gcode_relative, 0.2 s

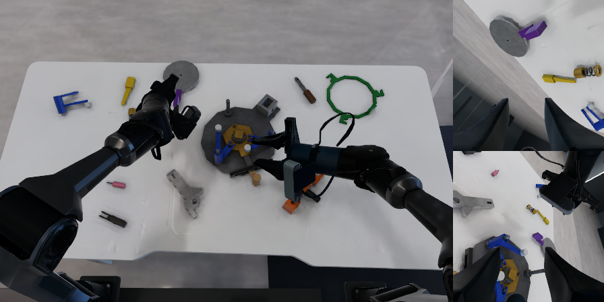R 290 -52 186, 30 86 -42, 67 12 73, 42. L 440 185 155, 71 19 -67, -63 58 -51, 35. Camera 2 1 852, 40 2 -92, 2 -100 -1

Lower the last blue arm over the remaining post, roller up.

T1 G91 G1 X4.4 Y19.9 Z6.8 A-6.0 B-12.2 C8.1 S42.2
T2 G91 G1 X19.2 Y52.6 Z-0.6 A-5.6 B-1.7 C8.9 S34.9
